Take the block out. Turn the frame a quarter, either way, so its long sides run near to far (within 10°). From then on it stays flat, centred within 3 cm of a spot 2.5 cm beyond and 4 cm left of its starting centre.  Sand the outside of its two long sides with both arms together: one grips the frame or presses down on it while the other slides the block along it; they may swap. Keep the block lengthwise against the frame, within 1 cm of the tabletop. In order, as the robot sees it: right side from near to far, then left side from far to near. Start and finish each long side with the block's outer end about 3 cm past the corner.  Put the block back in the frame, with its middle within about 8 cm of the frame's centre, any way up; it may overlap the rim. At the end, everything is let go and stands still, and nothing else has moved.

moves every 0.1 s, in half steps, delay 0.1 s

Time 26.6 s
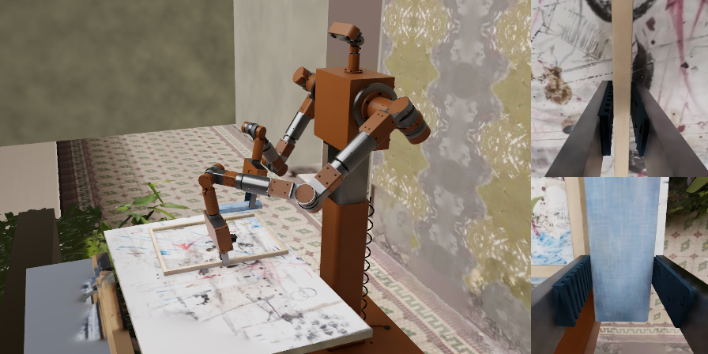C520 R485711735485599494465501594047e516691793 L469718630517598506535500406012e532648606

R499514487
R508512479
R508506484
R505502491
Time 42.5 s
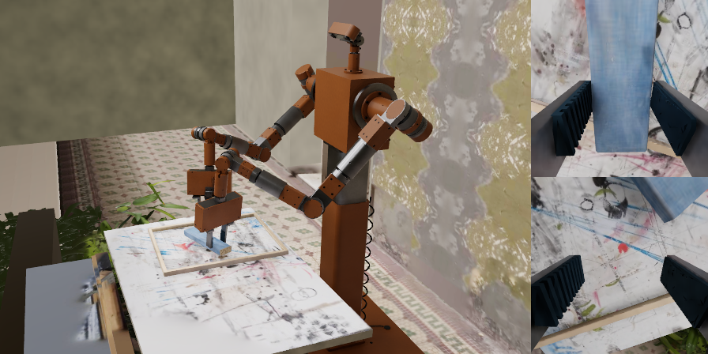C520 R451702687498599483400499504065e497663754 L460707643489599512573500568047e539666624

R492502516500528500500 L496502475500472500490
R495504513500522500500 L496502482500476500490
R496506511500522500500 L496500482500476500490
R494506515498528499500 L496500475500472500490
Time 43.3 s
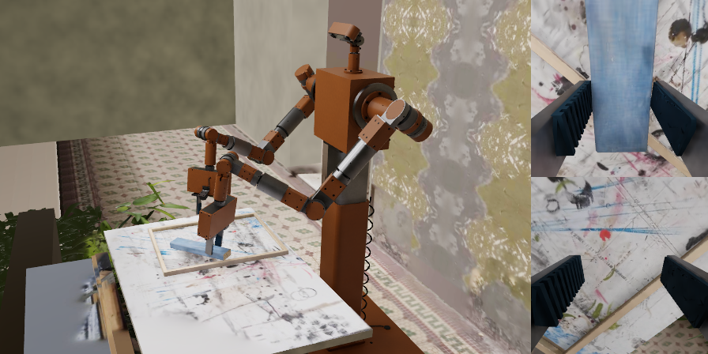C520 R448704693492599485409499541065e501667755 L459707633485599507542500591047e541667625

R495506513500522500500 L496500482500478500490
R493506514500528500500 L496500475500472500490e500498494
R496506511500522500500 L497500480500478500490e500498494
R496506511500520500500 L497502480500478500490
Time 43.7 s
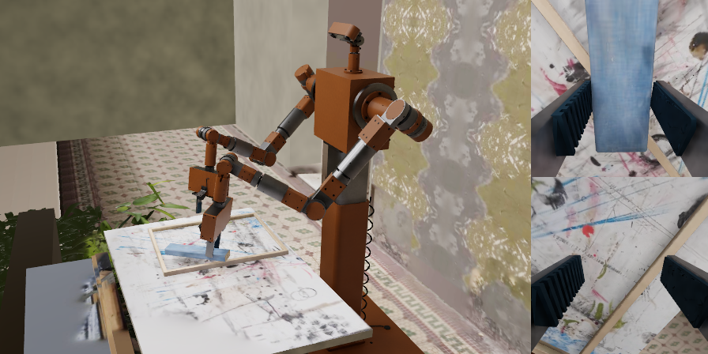C520 R446705697490599487418499557065e502668756 L458707629484599504524500597047e541667626

R493506512500526500500 L496502477500474500490
R494506511500522500500 L496500482500478500490
R496506511498520499500 L497500484500480500490
R496504511498520499500 L495500483500478500490
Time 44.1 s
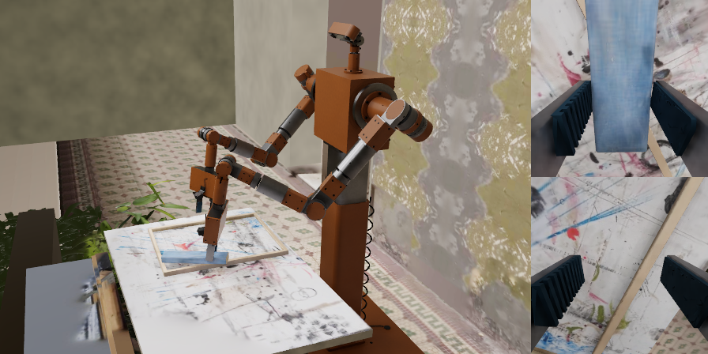C520 R444707700487599489429498571065e504669756 L458708624484599501507500600047e541667626

R494504511500518500500 L495500483500480500490
R495504507500516500500 L497498486500484500490
R497504508500514500500 L499500487500486500490
R497504508500514500500 L498500489500486500490
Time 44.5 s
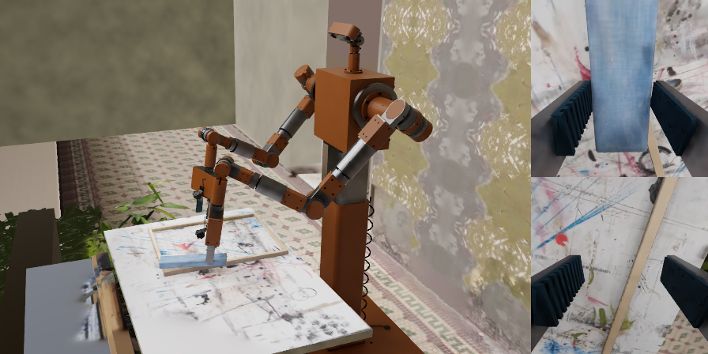C520 R443707702486599491439499579065e505670756 L457708620484599498493501600047e540667627

R497504508500514500500 L497500490500486500490
R498502506500512500500 L497500490500488500490
R498502506500510500500 L499500491500490500490
R499502504500508500500 L498500493502490501490
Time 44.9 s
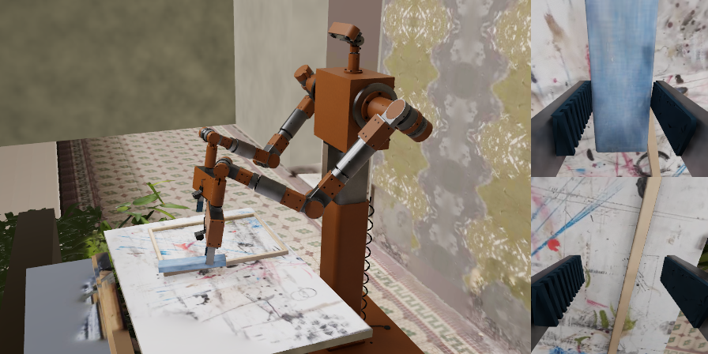C520 R443708704485599492447498585065e506670756 L457708618485599496483501599047e540666627

R499502504500506500500 L498500495502494501490
R499502504500508500500 L498498493500494500490
R499502504500510500500 L499500491500490500490
R496502505500510500500 L499500491500490500490
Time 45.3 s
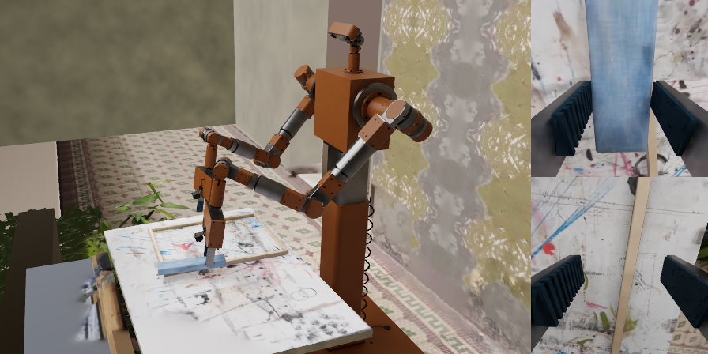C520 R442708705484599493453498588065e507671755 L457708616485599496477500597047e540666627

R496502505500510500500 L499500491500490500490
R498502506500508500500 L499500491500490500490
R499502504500508500500 L498500493500492500490
R498502506500510500500 L496500492500490500490
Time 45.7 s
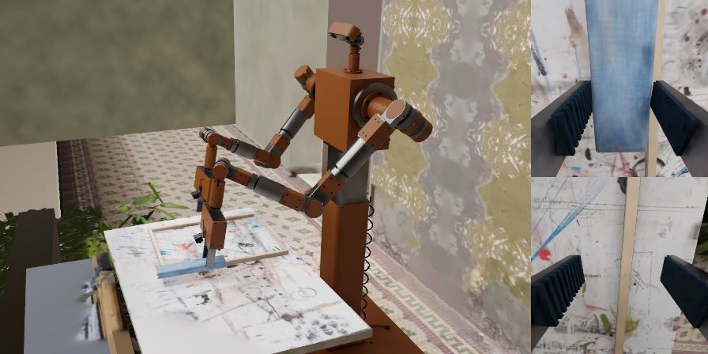C520 R442709706483598495459498591065e507671755 L457708614485599495470500595047e539666627

R499502504498508499500 L498500493500492500490
hold
hold
hold
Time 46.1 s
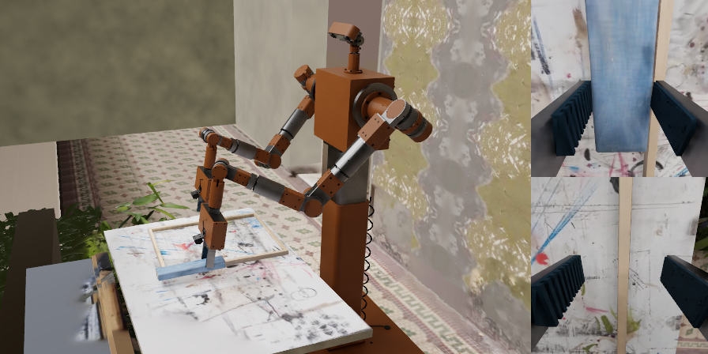C520 R441709706483598495463499593065e507671755 L456708613485599494466500594047e539665627

hold
R501512503500502500471
R502524505500502500471
R502528507501500498480
R502520505503500499492
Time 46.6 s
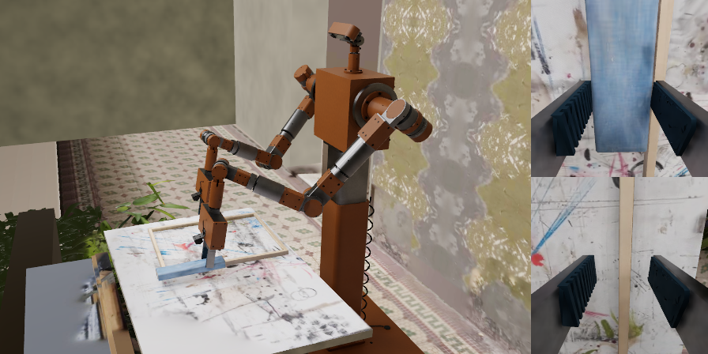C520 R442712706483598494464499593040e509672756 L456708613485599494466500594047e539665627

R501520503 L497510501501500503490
R500526500 L496520500503498503490
R502522501 L496522500503498503490
R502512501 L494518500503500503490
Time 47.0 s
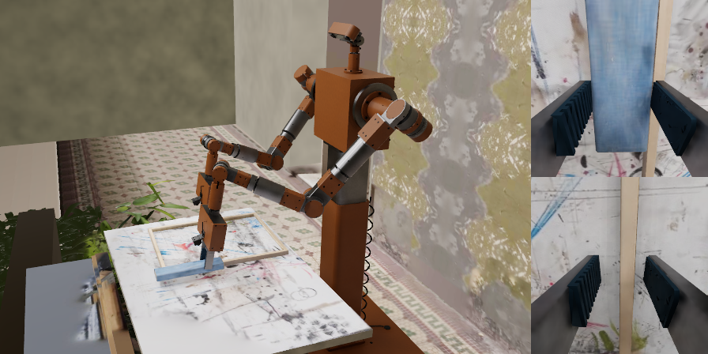C520 R442716706483598495464499593036e510673756 L455710613483598495465499594047e539666628

R500506500500500500464 L497510501
R500502500500500500464
R500500500500500500474
R500500500500500500486
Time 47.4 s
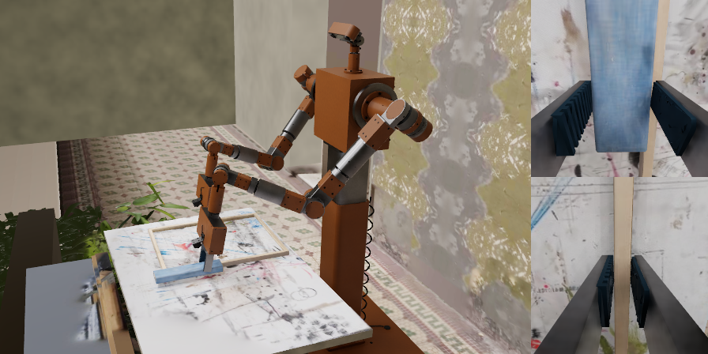C520 R442717706483598495464499593013e510673756 L454712614482598496465497594047e540667628

R500500500500500500488
R500500500500500500488
R500500500500500500488
L497506509
L493512519
L494508515
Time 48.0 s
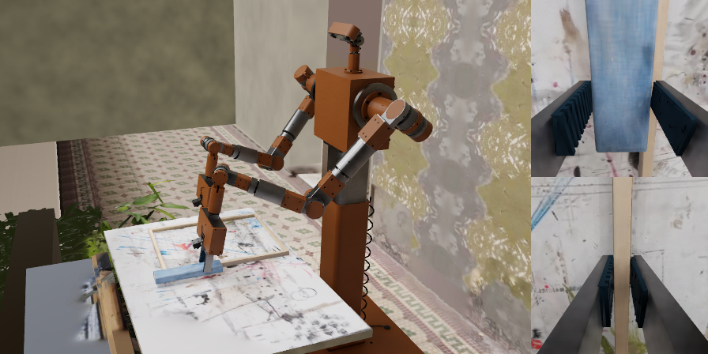C520 R442717706483598495464499593012e510673757 L454713614482598496465497593047e540667628

L497502508
L509500510
L521500512
L514502507
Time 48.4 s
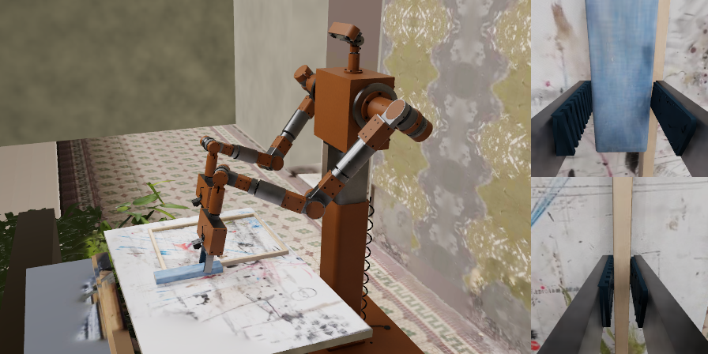C520 R442717707483598495464499593012e510673757 L455713615482598496464497593047e541668629

L516502508
L522500510
L526500512
L527502512
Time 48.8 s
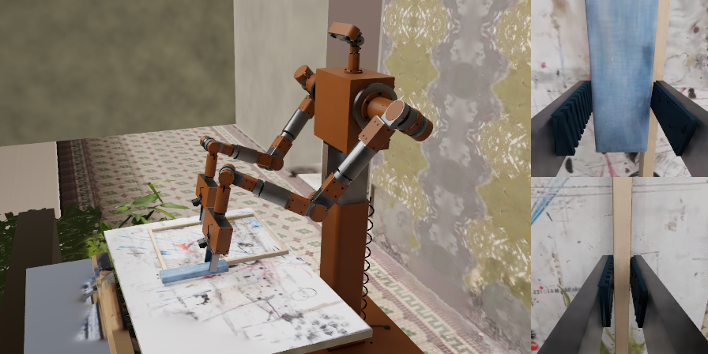C520 R441717707483598495464498593012e510673757 L459713617482598496464497593047e544671631

L522502510
L522502510
L524500511
L526502512
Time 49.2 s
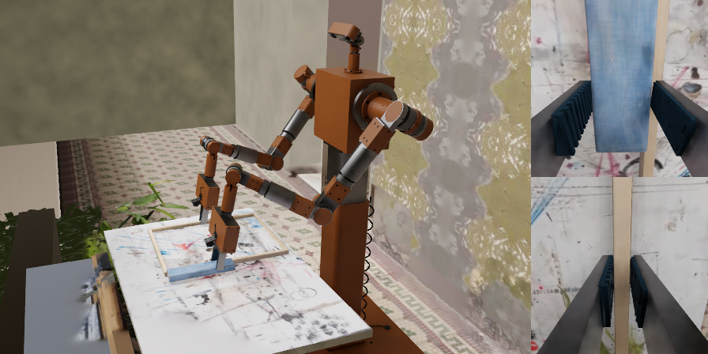C520 R441717707483598495463498593012e510673757 L464713619482598496464497593047e547674633

L526502512
L522502510
L522502510
L526500512
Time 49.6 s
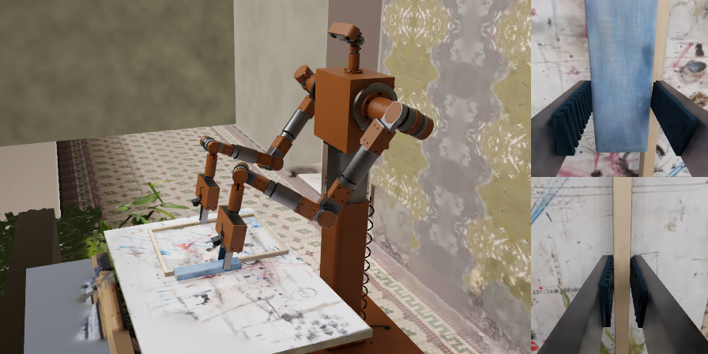C520 R441717707483598495463498593012e510673757 L469714621482598496464497593047e551677634

L526500512
L526500512
L522502510
L522502510
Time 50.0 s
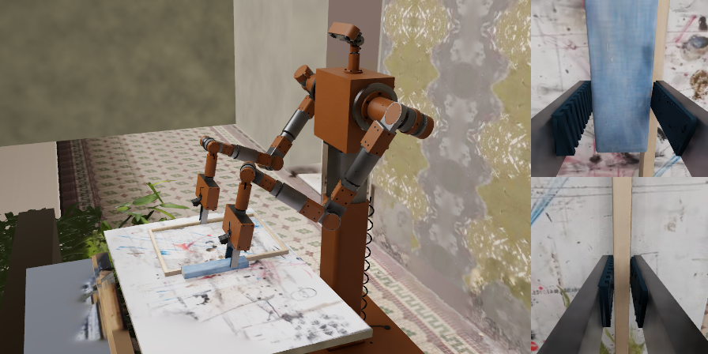C520 R441717707483598495464498593012e510673757 L474713623482598496464497593047e555680636

L524500509
L526500512
L527502512
L522502510
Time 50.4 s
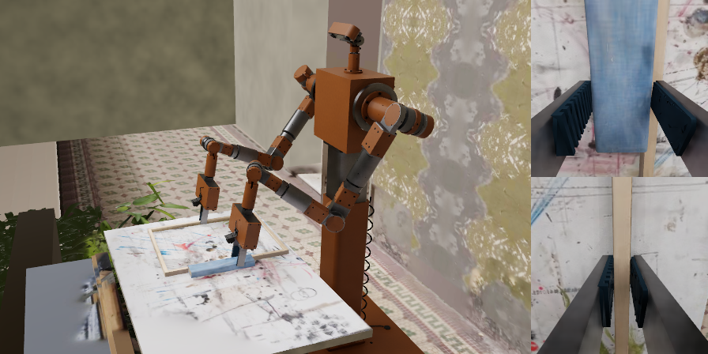C520 R441717707483598495464498593012e510673757 L480713625482598496464497593047e558683638

L522502510
L524500509
L526500510
L526502512
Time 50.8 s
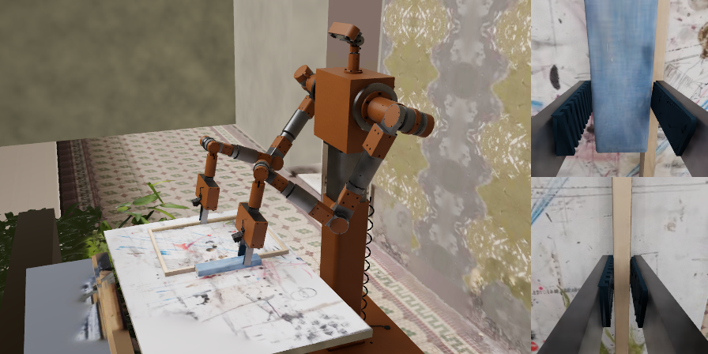C520 R441717707483598495464498593012e510673757 L485713627482598496464497593047e562685640

L522502510
L522500510
L524500511
L524502509
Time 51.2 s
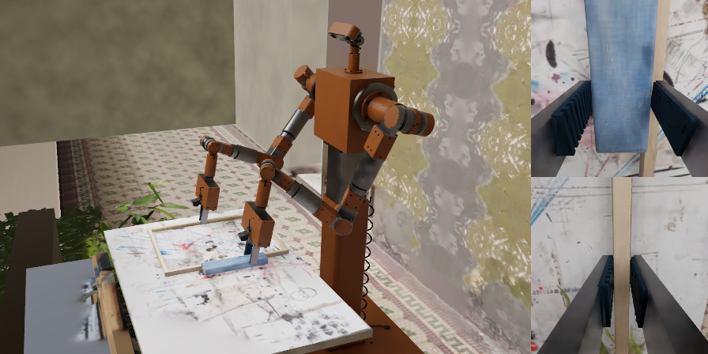C520 R441717707483598495464498593012e510673757 L490713629482598496464497593047e566687641

L526502510
L522502510
L522500510
L526500510
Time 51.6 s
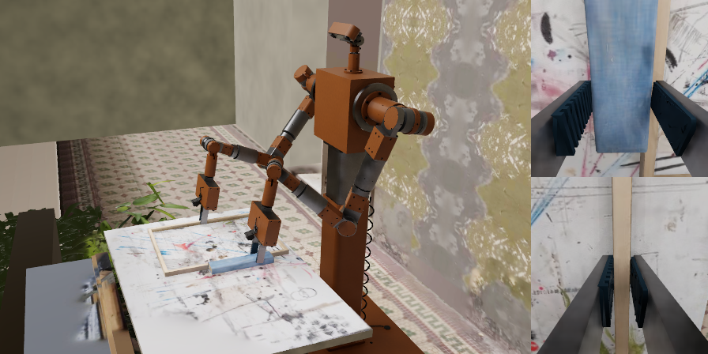C520 R441717707483598495464498593012e510673757 L495714631482598496464498593047e570689643

L526502512e520510499
L526502512
L523500508
L523500508
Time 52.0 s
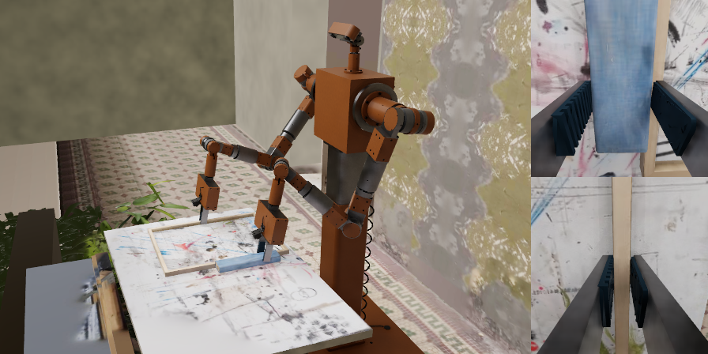C520 R441717707483598495464498593012e510673757 L500714633482598496464497593047e574691644

L524500509
L526502512
L524502511
L522502510
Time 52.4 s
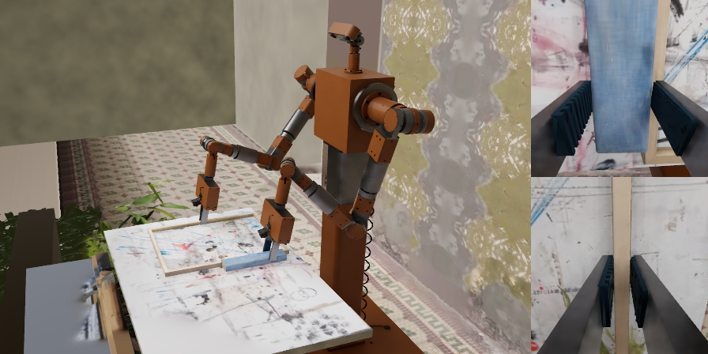C520 R441717707483598495464499593012e510673757 L506713635482598496464498593047e577692645

L511500504
L511500504
L515500506
L517502506
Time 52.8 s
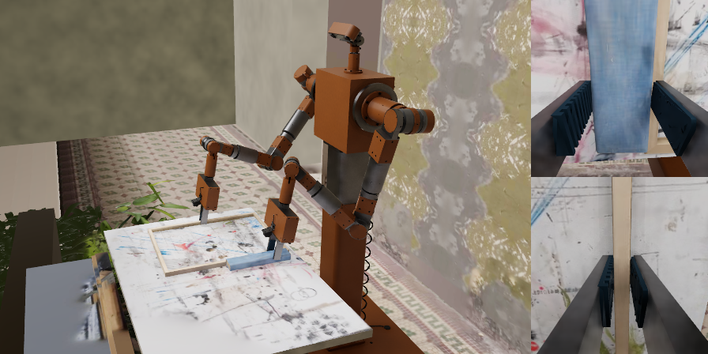C520 R441717707483598495464499593012e510673757 L509713637482598496464498593047e580693646

L515502506
L513500505
L511500504
L509500503
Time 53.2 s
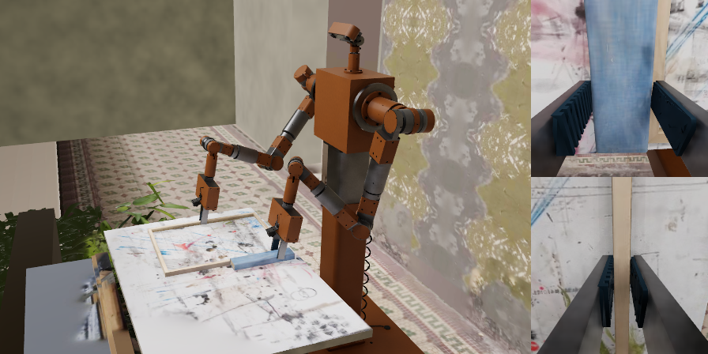C520 R441717707483598495464499593012e510673757 L512714638482598496464498593047e582694647

L509500503
L509500505
L509500505
L506502502
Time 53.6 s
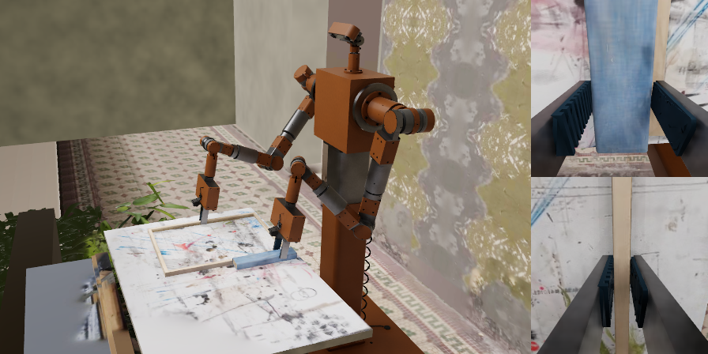C520 R441717707483598495464499593012e510673757 L514714638482598496464498593047e584694647

L506502502
L508500503
L509500503
L509500503
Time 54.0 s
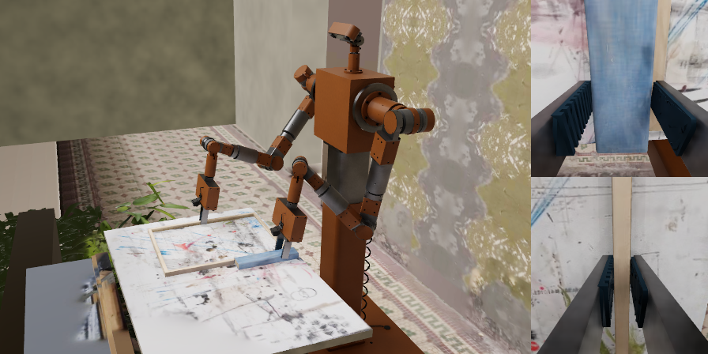C520 R441717707483598495464499593012e510673757 L515714639482598496464498593047e585694648

L508500503
L508500503
L508500503
L506500502
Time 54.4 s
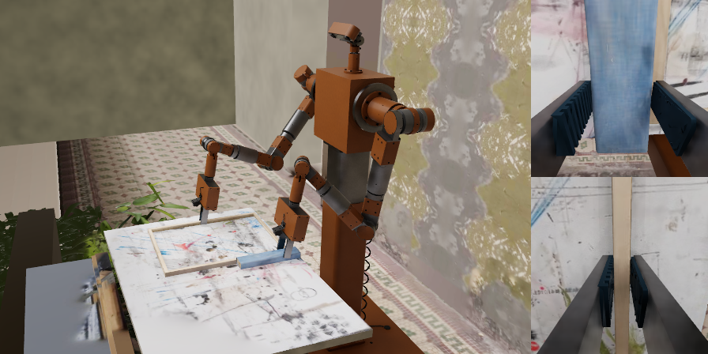C520 R441717707483598495464499593012e510673757 L517714640482598496464498593047e586695648

hold
hold
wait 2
L502494494
L505488487
